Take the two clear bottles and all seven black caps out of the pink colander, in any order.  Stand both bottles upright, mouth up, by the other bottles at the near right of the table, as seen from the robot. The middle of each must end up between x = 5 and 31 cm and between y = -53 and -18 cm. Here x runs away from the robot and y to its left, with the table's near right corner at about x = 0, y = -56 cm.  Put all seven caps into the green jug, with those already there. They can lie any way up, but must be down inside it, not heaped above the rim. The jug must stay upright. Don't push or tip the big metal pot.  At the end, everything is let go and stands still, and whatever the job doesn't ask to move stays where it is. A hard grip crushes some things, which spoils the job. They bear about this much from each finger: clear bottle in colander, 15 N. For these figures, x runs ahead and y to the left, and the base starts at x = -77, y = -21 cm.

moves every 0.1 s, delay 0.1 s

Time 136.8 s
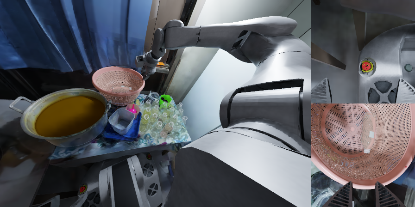C545 R496591408479586546463450578040e586502334 L439689232486594531589499545119e476559144 E470550

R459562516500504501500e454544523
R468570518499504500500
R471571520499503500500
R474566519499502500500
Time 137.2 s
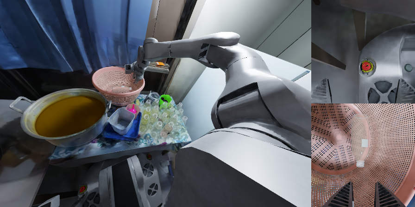C545 R481612418480584550469446579040e568517342 L439689232486594531589499545119e476559144 E470550

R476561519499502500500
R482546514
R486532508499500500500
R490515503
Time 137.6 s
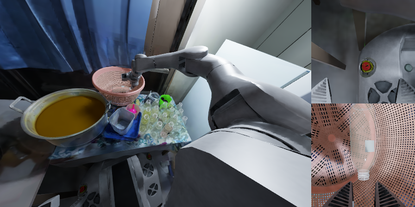C545 R475633427482585550471447580040e555530343 L439689232486594531589499545119e476559144 E470550

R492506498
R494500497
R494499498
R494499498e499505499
